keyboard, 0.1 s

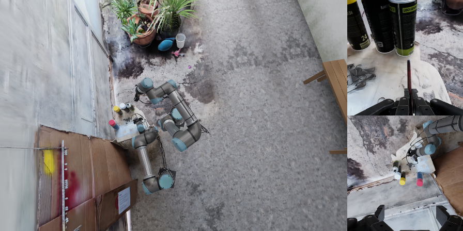R -320 1370 501, -46 89 4, -15 -3 -99, 87. L -470 2183 460, -30 79 53, 87 0 49, 7. Camera 2235, 0 97 23, 100 0 0

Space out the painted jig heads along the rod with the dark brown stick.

L> r19 s5 q1 x7
